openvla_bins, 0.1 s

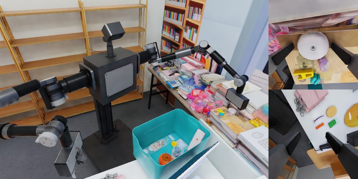R -257 352 717, 0 82 57, -4 57 -82, 54. L 756 162 1247, 9 80 59, 28 55 -79, 82. Base. Camera 997, 0 -83 -56

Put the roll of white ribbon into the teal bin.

128 128 128 128 128 128 167 128 128 128 129 128 128 123 128 128 128
